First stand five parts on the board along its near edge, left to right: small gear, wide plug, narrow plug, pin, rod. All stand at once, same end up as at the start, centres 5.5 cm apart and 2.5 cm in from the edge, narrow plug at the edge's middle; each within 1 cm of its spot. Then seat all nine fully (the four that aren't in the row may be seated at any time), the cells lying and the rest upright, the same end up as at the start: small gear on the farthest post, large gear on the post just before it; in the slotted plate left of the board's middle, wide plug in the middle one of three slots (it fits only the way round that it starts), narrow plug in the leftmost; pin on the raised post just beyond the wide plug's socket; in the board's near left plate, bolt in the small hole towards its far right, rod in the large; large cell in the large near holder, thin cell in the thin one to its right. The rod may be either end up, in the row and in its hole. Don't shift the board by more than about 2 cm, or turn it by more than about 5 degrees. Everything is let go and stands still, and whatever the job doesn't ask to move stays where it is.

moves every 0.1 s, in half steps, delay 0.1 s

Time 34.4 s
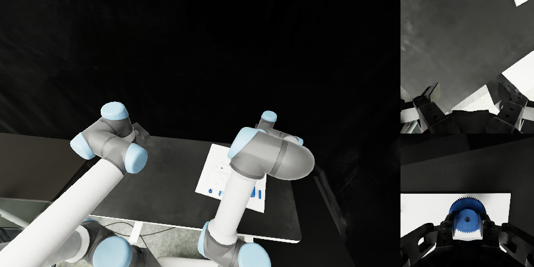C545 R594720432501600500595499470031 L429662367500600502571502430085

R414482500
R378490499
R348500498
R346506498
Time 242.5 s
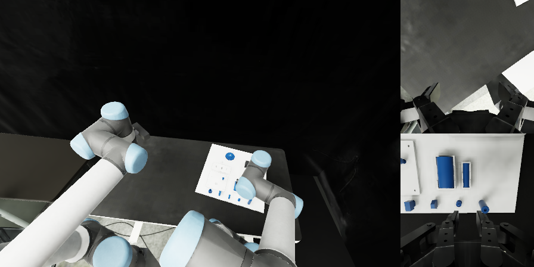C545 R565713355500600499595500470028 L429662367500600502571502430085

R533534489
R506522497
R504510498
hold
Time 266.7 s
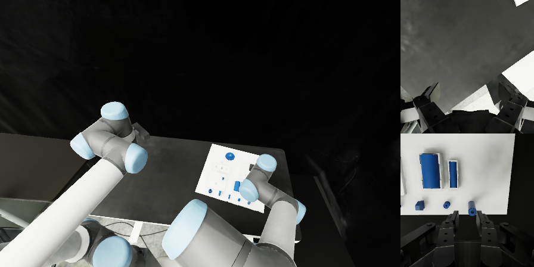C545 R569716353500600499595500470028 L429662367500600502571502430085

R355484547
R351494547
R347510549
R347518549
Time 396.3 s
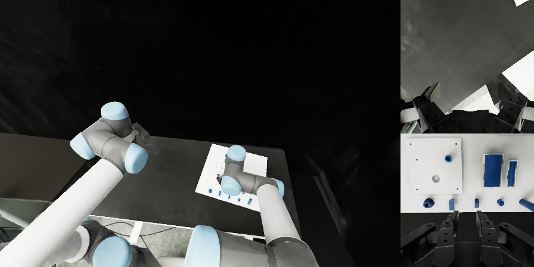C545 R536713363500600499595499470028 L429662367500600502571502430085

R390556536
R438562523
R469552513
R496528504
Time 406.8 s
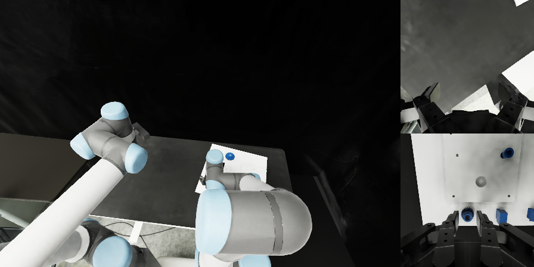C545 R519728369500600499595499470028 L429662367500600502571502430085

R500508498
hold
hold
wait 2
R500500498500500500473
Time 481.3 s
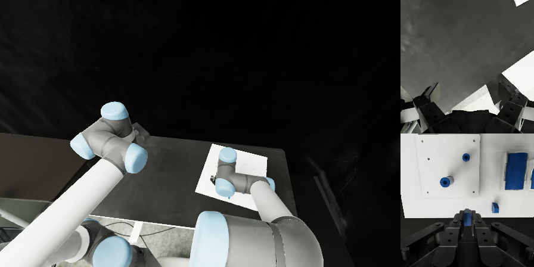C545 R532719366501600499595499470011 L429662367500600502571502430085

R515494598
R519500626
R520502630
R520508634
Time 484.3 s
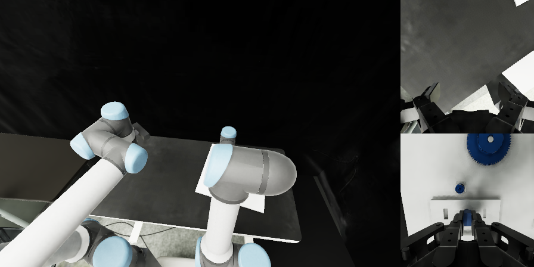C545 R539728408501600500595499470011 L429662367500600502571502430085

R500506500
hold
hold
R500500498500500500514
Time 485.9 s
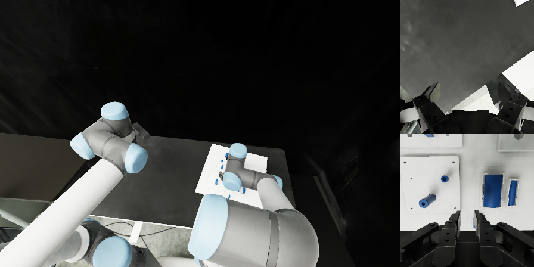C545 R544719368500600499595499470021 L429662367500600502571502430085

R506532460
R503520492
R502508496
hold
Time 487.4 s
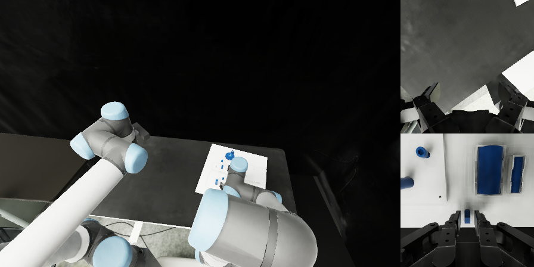C545 R545729361501600500595499470021 L429662367500600502571502430085

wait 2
R498500500500500500479
R498498500500500500479
R498498500500500500481
R500498500500500500493
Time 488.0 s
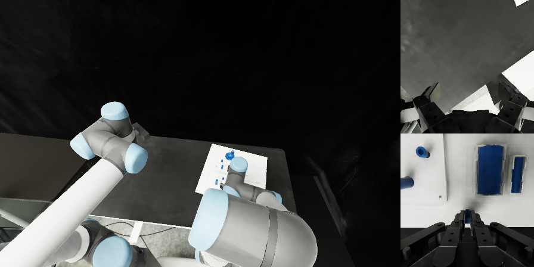C545 R545729361501600500595499470008 L429662367500600502571502430085

R500480500500500500492
R500460500500500500492
R500444502
R500444502
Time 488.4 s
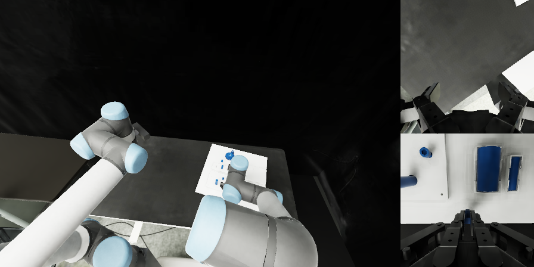C545 R545727360500600499595499470008 L429662367500600502571502430085

R500462502
R500482502
R500496502
R502498504
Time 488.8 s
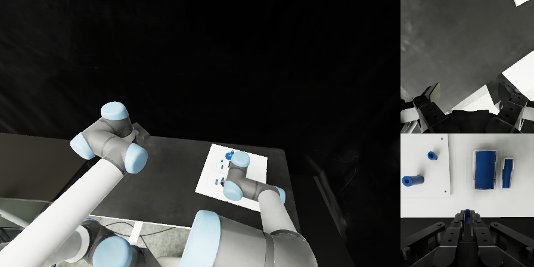C545 R545720361500600499595499470008 L429662367500600502571502430085

R500498502
R500498502
R500496502
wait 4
R494494520
R489488537
R477490582
R466494611
R457502639
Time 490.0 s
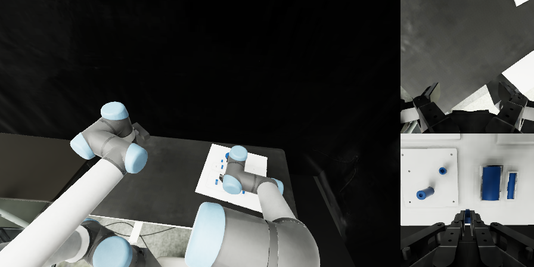C545 R542718370501600500595499470008 L429662367500600502571502430085

R455502643
R457508647
R457510645
R463530619
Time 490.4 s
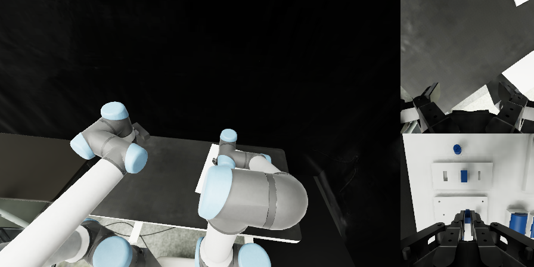C545 R535718396501600500595499470008 L429662367500600502571502430085

R470544592
R484550545
R492542519
R500524500
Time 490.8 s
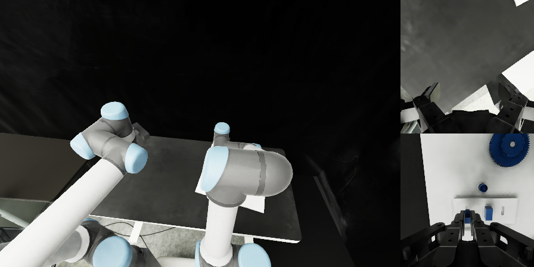C545 R530725411501600500595499470008 L429662367500600502571502430085

R500512500
R498504498
R498504498
R498504498
R500504498
R500504498
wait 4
R500504498
R500504498
R500506498
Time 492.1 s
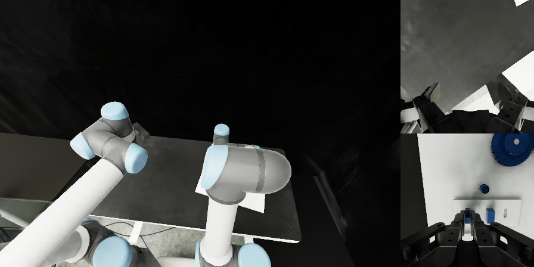C545 R530727411501600500595499470008 L429662367500600502571502430085

R500510500
R500508500
R500504500
hold
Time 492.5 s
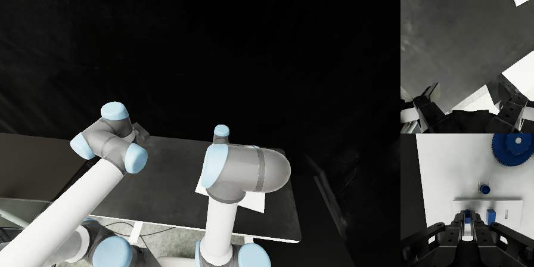C545 R530728411501600500595499470008 L429662367500600502571502430085

hold
R500506498
R500512498
R500510498
R500506500
hold
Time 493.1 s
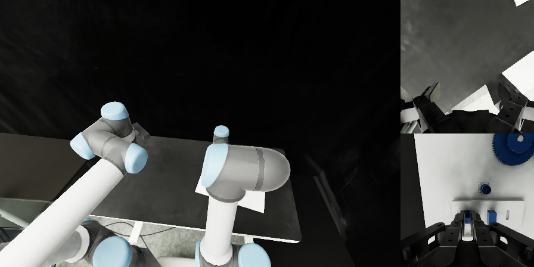C545 R530729411501600500595499470008 L429662367500600502571502430085

hold
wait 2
R500500500500500500514
R500500500500500500510
R500482500500500500510
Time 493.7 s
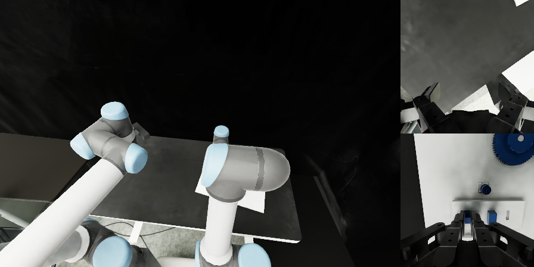C545 R530730411501600500595499470014 L429662367500600502571502430085

R500462500
R500418500
R500388502
R502358502502500500540
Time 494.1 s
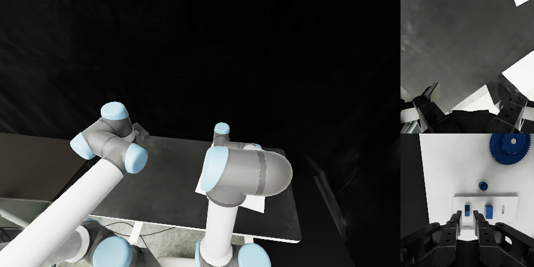C545 R530721410500600499595499470019 L429662367500600502571502430085

R502352500502500500540
R503346494502500500540
R503348490502500500540
R508364483502500500539
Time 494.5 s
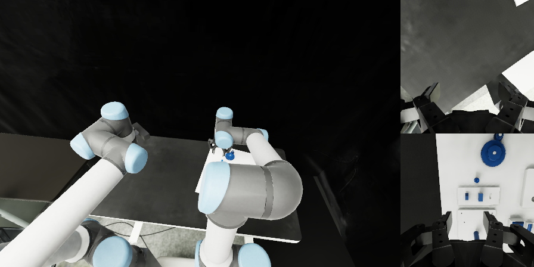C545 R530696409500600499595499470053 L429662367500600502571502430085

R510382477502500500525
R510422473502500500512
R508448473
R506478482
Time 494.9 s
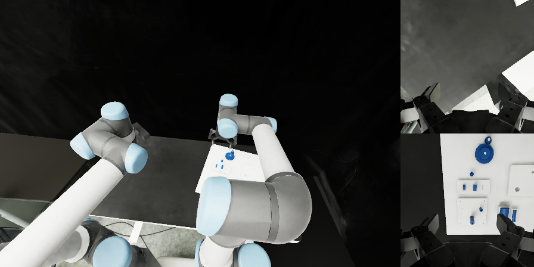C545 R531678405500600499595500470085 L429662367500600502571502430085

R503486492
R502496500
R502496500
R502496500
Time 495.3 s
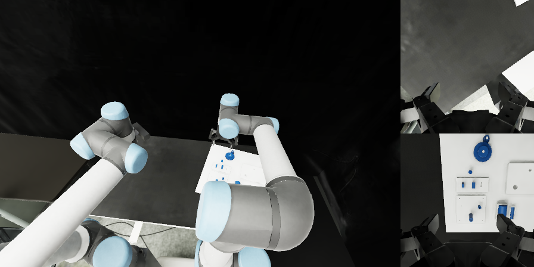C545 R532677403500600499595500470085 L429662367500600502571502430085

R500494500
R500494500
R500496500
hold
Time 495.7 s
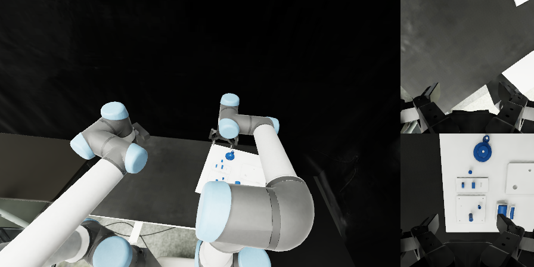C545 R532677403500600499595500470085 L429662367500600502571502430085

hold
hold
hold
hold
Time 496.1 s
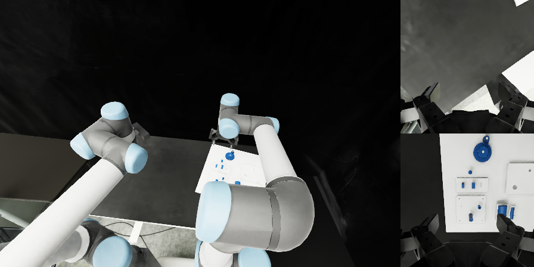C545 R532676403500600499595500470085 L429662367500600502571502430085

hold
hold
hold
hold
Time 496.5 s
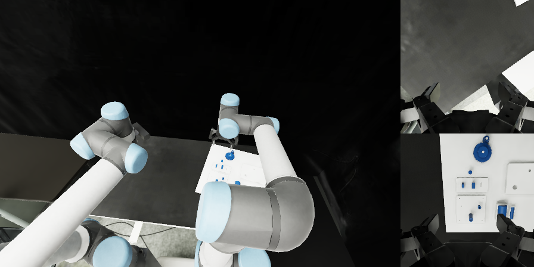C545 R532676403500600499595500470085 L429662367500600502571502430085

done
